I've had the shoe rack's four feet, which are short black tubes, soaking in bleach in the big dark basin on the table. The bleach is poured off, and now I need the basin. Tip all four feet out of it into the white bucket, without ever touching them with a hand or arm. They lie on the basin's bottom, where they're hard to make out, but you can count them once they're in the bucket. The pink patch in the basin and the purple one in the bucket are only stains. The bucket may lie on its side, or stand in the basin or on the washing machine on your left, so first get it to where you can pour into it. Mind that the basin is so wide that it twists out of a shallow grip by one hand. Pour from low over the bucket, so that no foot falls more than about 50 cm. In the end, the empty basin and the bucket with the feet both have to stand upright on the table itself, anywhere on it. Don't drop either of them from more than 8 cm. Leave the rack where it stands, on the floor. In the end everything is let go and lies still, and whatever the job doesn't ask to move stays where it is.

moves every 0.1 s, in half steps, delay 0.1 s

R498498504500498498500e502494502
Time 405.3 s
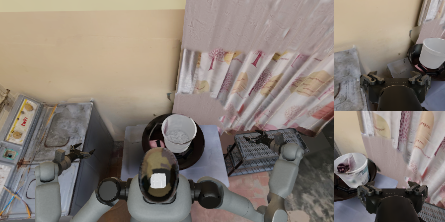C556 R641782399461560570588500548102e629758271 L380781371531560573592498462102e384746230

R491492512498496492500e510480508
R479484525495490484500e519458517
R460478538495482476500e527436527
R442476551493478470500e532416539
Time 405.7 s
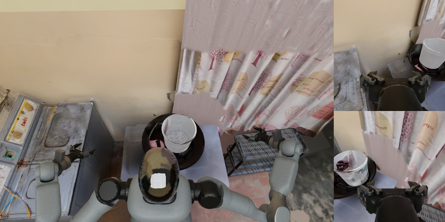C556 R637779404464565566584492554102e632751275 L380781371531560573592498462102e384746230

R423484558490472466500e531402553
R401494561490466462500e527392569
R379510560488462461500e518388583
R356526555486456463500e507386600
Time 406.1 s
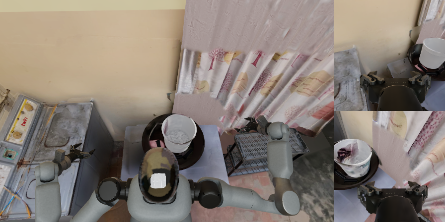C556 R620777416469578555567477571102e636731288 L380781371531560573592498462102e384746230

R336544544484452465500e493388614
R331564526484452465500e478394621
R320580507484448469500e464408628
R319600481481448473500e450422633
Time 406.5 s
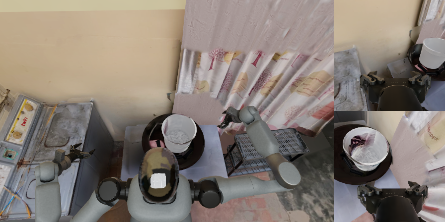C556 R586787424474589537533472590102e633711311 L380781371531560573592498462102e384746230

R324608458481450477500e438436631
R335610440481452481500e430450625
R352608423481456485500e425466616
R374600418481460487500e427478602
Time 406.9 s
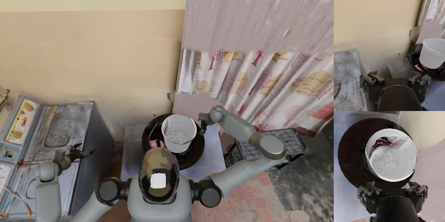C556 R553808414478596518498481598102e621700335 L380781371531560573592498462102e384746230

R396588415483464489500e430488587
R418570424488472493500e441494567
R443550439490480494500e456498548
R468530459492488496500e473500529
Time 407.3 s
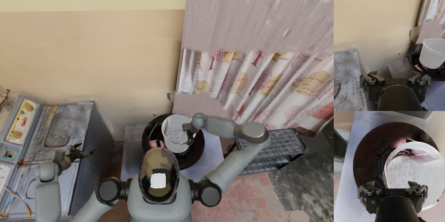C556 R537821401481598506479490597102e610697349 L380781371531560573592498462102e384746230

R487514483496494500500e488500511
R498504496
hold
hold
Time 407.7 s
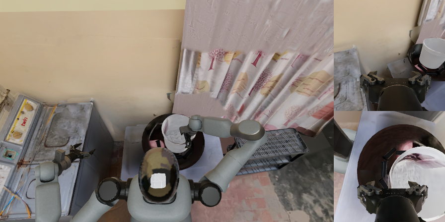C556 R534824398481598503475492597102e607697352 L380781371531560573592498462102e384746230

hold
R502530502500500500460
R504558504500500500460
R506570500498500498460
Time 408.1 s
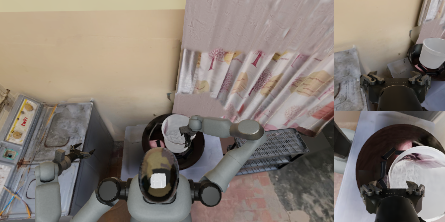C556 R534829398480598503475492597073e606700354 L380781371531560573592498462102e384746230

R504560502500500498475
R502548502500500500487
R502534498500500500495
R502526502500500500492e487506515
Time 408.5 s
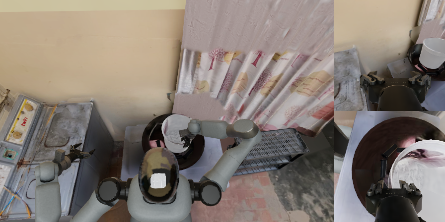C556 R535838399481598503475492597048e604705358 L380781371531560573592498462102e384746230

R500524502500500500493e485504515
R502522502500500498495
R500520500
R500518500
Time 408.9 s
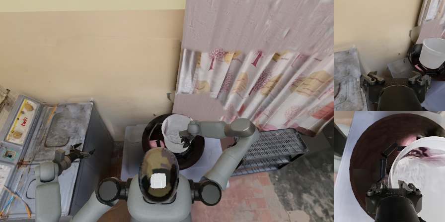C556 R535842399481598503475492597042e602706360 L380781371531560573592498462102e384746230

R502518500
R500518500
R500514500
R500508500500500500460
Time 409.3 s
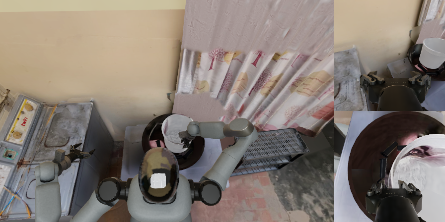C556 R535845399481598503476492597042e602708361 L380781371531560573592498462102e384746230

R500504500500500500460
R500502500500500500471
R500502498500500500491
R500502494498498500495
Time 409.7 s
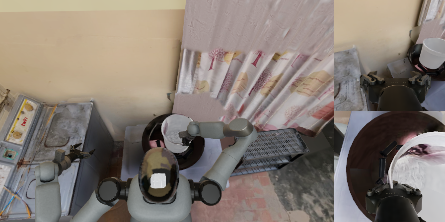C556 R535845400481598504476491597006e602708361 L380781371531560573592498462102e384746230

R500502494498498500495
R498502494498500500495
R498502494
R498502494
R498502494
R498502494
R500502494
R500502494
R500502494
R500502494
R500502494
R500502494
R500502496
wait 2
R500482496502498500495
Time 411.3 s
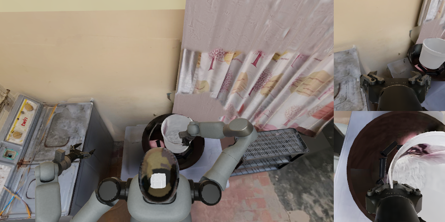C556 R535845400481598504476492597006e602707360 L380781371531560573592498462102e384746230

R500462496
R498426504504500502495
R497398524510502502500
R498424532512502501500
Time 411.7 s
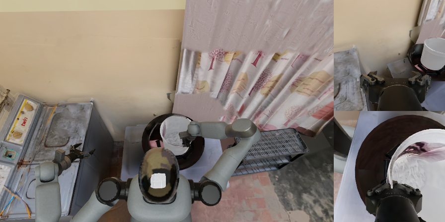C556 R536835396482598502475494597005e604703358 L380781371531560573592498462102e384746230

R493464526508500502500
R499490516
R501490520
R499490522
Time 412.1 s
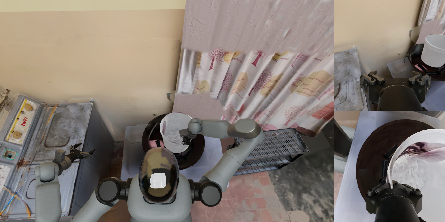C556 R535832396481598503475492597005e605700355 L380781371531560573592498462102e384746230

R499490522
R499488522506500502496
R499488522506500502496
R499490524506502502496
R501490524506502500496
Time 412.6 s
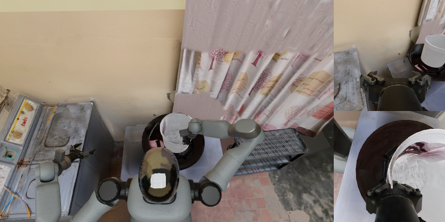C556 R535832396481598503475492597005e605700355 L380781371531560573592498462102e384746230

R501490524506502500496
R499488522
R499488522
R499488522506500502496
R497488522506500502496
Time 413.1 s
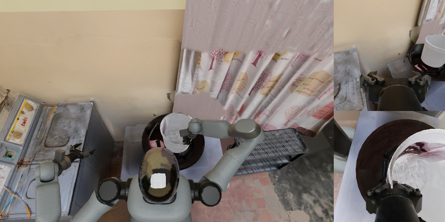C556 R535832396481598503475493597005e605700355 L380781371531560573592498462102e384746230

R499488524506500502496
R499488524506502500496
R501490524506502500496
R499488524506500502496
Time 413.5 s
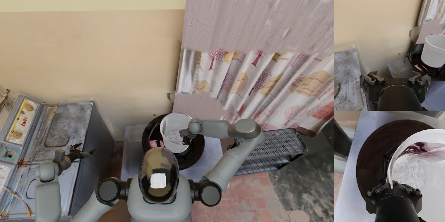C556 R535832396481598503475493597005e605700355 L380781371531560573592498462102e384746230

R497488524506500502496
R501490524506502500496
R501490524506502500496
R499488524506500502496
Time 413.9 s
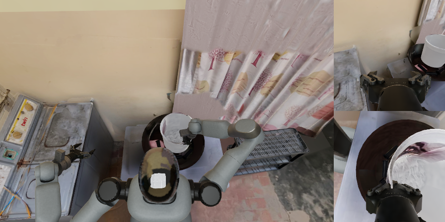C556 R535832396481598503475493597005e605700355 L380781371531560573592498462102e384746230

R499488524506500502496
R499490524506502500496
R501490524506502500496
R499488524506502502496
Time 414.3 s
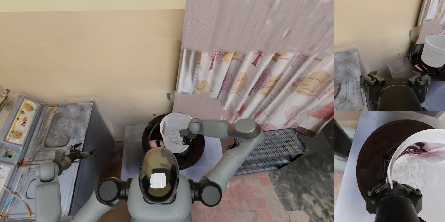C556 R535832396481598503475493597005e605700355 L380781371531560573592498462102e384746230

R497488524506500502496
R499488524506500502496
R499488524506500502496
R501490524506502500496
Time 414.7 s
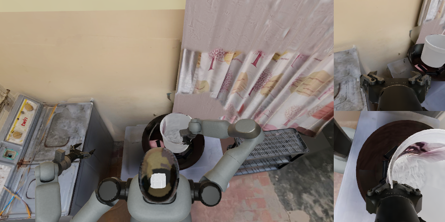C556 R535832396481598502475493596005e605700355 L380781371531560573592498462102e384746230

R501490524506502500496
R499490524506502500496
R497488522506500502496
R499488524506500502496
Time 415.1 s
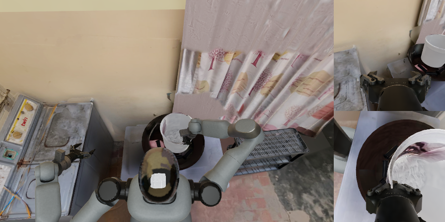C556 R535832396481598502475493597005e605700355 L380781371531560573592498462102e384746230

R499488524506502502496
R501490524506502500496
R501490524506502500496
R499488524506500502496
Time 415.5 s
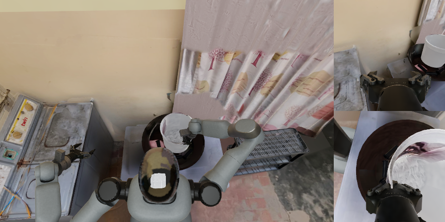C556 R535832396481598502475493597005e605700355 L380781371531560573592498462102e384746230

R499488524506500502496
R499490524506502500496
R501490524508502500496
R499490524506502502496
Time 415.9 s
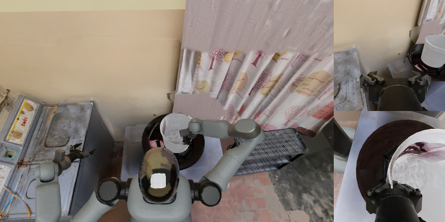C556 R535832397481598503475492597005e605700355 L380781371531560573592498462102e384746230

R499488522
R499488522
R499488522506500500496
R499490522506500500496
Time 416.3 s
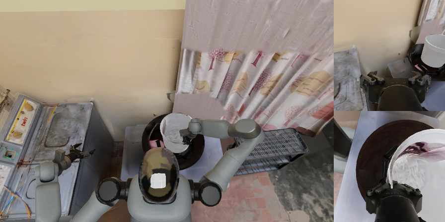C556 R535832396481598502475493597005e605699355 L380781371531560573592498462102e384746230

R495474516506488502496
R492458508506474502496
R472434493508466502496
R455422484508462502496
R435412471506460502496
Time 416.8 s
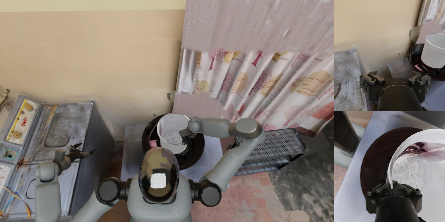C556 R531823391480598498454493588005e603693353 L380781371531560573592498462102e384746230

R427410471508462502496
R419414472508460504496
R416420470506460504496
R425436476506468502496
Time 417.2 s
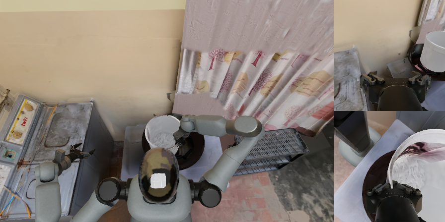C556 R517808381481598492431492572005e597685353 L380781371531560573592498462102e384746230

R431448483506474504496
R445458491506480504496
R441462489506480504496
R435464487506476502496
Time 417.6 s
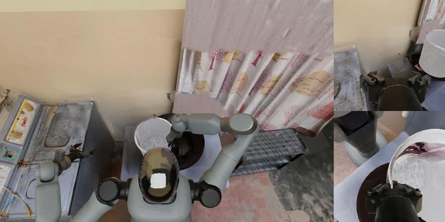C556 R506802375482598490420492560005e589680355 L380781371531560573592498462102e384746230

R437468487504478504496
R436474491506480504496
R432478491506478504496
R433480487504478504496
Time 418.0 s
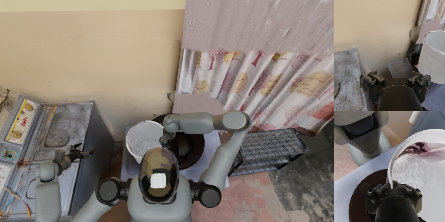C556 R495798369484598488411491545005e581678358 L380781371531560573592498462102e384746230

R433494489504480504496
R429504489504478504496e452522534
R433504489502480504496e462530534
R435516489502484506496
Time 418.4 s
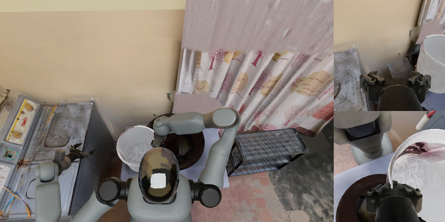C556 R484800363487598485405492531005e570681364 L380781371531560573592498462102e384746230

R434528493504482506496
R444528493502484504496
R450534496502488504496e470556535
R450546502504488506496e474574539
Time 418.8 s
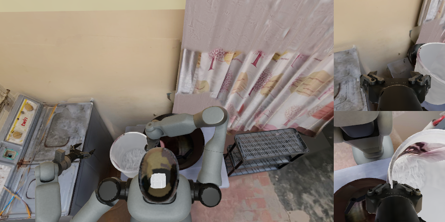C556 R476807361488598485402491519005e561688370 L380781371531560573592498462102e384746230

R454544496500490506496
R460546496500492504496
R464554508502494504496e477568525
R470552507502494504496e491578524
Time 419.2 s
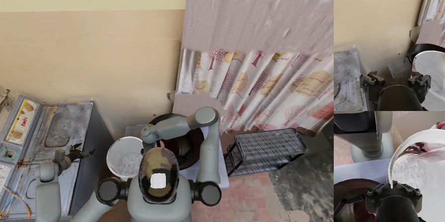C556 R470819359489598484401491511005e555700376 L380781371531560573592498462102e384746230

R472552501
R470556501
R476552507502500502496e493572512
R482552507e503580512
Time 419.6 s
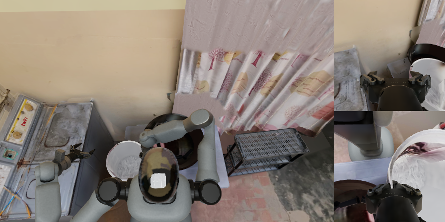C556 R468832357490598484401492509005e553713379 L380781371531560573592498462102e384746230

R478548505500502506496
R480542507500502506496
R486534511
R486526511e502538502
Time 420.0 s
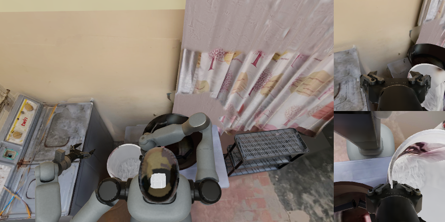C556 R466841356489598483401490509005e552724380 L380781371531560573592498462102e384746230

R487520513e506538500
R486514511
R487508513
R489508515
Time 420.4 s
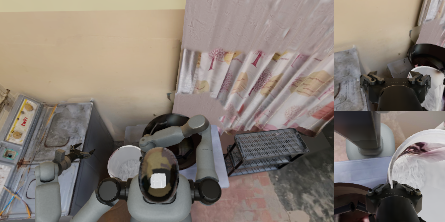C556 R466846356489598482401490509005e552730380 L380781371531560573592498462102e384746230

R489510513
R489510513
R487508513
R489504513e502512500
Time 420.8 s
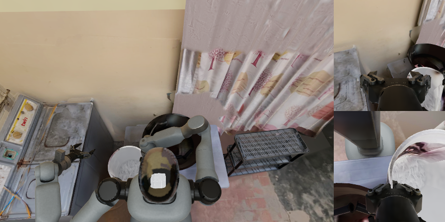C556 R466848356489598482401491509005e552731380 L380781371531560573592498462102e384746230

R489502513e502512500
R489502513
R489502513
R489502513
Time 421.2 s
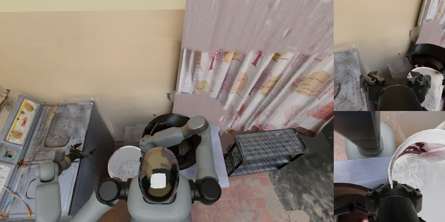C556 R466848356489598482401491509005e552732380 L380781371531560573592498462102e384746230

R489502513
R489502513
R489502513
R489502513504502504539
R489502513504502504539
R496500508502502500531
R496498510502502500511
R496498510
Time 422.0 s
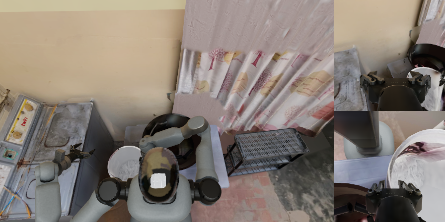C556 R465848356488598483401490509042e552733380 L380781371531560573592498462102e384746230

R495498512
R495498512
R496498510
R505460512500500502511
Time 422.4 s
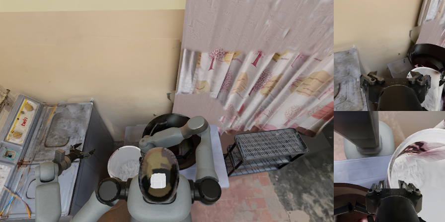C556 R465848356488598483401490509042e553731380 L380781371531560573592498462102e384746230

R513422513500500502511
R535404528506502504508
R558408531508504506500
R568434531508506506500
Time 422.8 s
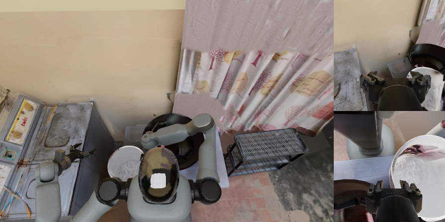C556 R472832359487598485401488510053e562723379 L380781371531560573592498462102e384746230

R563456529508506506500
R551472524506504504500
R555480525506504504500e571490477
R561484529506504504500e577492470
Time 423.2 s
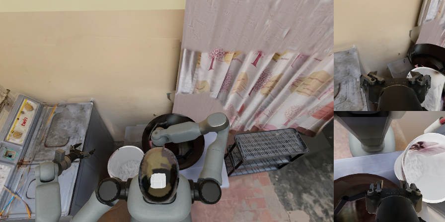C556 R484826364484598489402485513053e578716375 L380781371531560573592498462102e384746230

R555486523506504504500
R555488525508504504500
R563492527506506506500
R559494527506506504500
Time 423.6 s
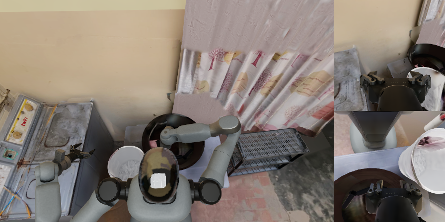C556 R496824368481598493403482515053e592715369 L380781371531560573592498462102e384746230

R559496527506506504500
R561498527508504504500
R559500527506506504500
R557502523506504504500
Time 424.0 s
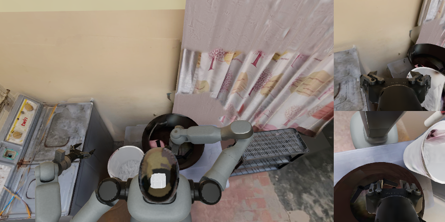C556 R507824372479598497403480517053e603714361 L380781371531560573592498462102e384746230

R563504529508506506500
R557504525506506504500
R557506525506506504500e544494452
R561506529506504504500
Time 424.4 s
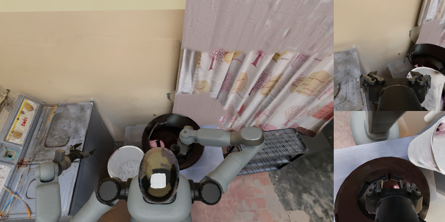C556 R520826377476597502405476519053e615715350 L380781371531560573592498462102e384746230

R561506527506506504500
R558508531508506504500
R564512531506506504500
R559512527506506504500
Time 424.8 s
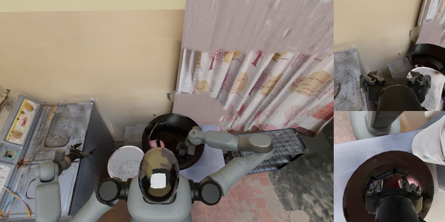C556 R532828381474596506406473520053e623716340 L380781371531560573592498462102e384746230

R562512531508508504500
R564514531506508504500
R559514529506506504500
R559516529506506504500
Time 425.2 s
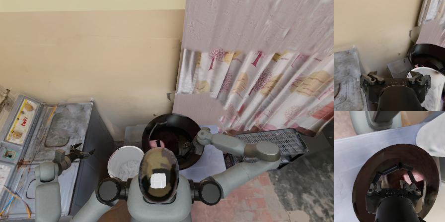C556 R544831385472595511407470522053e629718330 L380781371531560573592498462102e384746230

R563520529506506504500
R559520527506508504500
R559522525506508504500
R563524527506506504500
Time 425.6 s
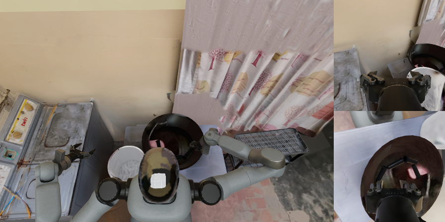C556 R554835390470594516409466524053e632721322 L380781371531560573592498462102e384746230

R561524525506506504500
R561526527506506504500
R563530527506506504500
R559528525506508502500
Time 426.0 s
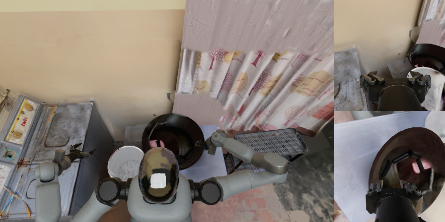C556 R564840394468592521410463524053e634723317 L380781371531560573592498462102e384746230

R557532523506508502500
R551534526506506504500
R551534522504506502500
R537522516
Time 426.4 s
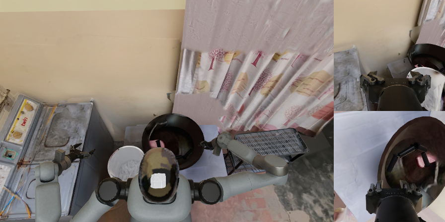C556 R575847399466591526412460527053e634725316 L380781371531560573592498462102e384746230

R523520515504504502500
R515522515
R514524509e495496520
R511518512e493494520
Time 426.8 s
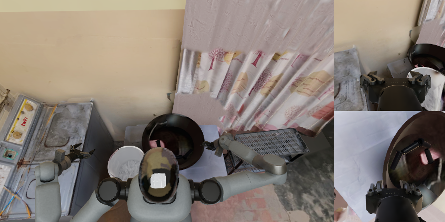C556 R578852400466590527413459528053e634726317 L380781371531560573592498462102e384746230

R511512512
R511510514504502500500
R508512510
R508514508
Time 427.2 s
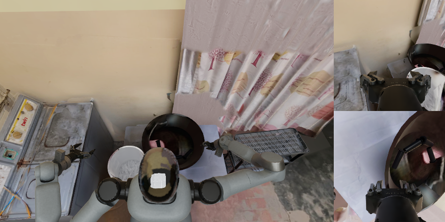C556 R579854402466590528413458528053e633725320 L380781371531560573592498462102e384746230

R508510508
R508504506
R504500506
R502498506
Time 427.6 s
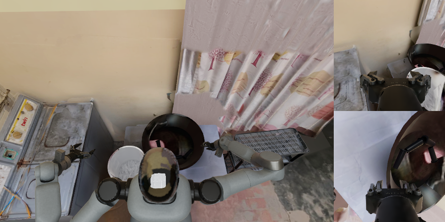C556 R580856402466590528413458528053e633726321 L380781371531560573592498462102e384746230

R502498506
R504498506
R504498506
R504498506
R502498506
R502498506
R502498504
R502498504
R502498504
R502498504
R502498504
R502498504
R502498504
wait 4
L500500504e496498502
L505502512500502498500e486494511
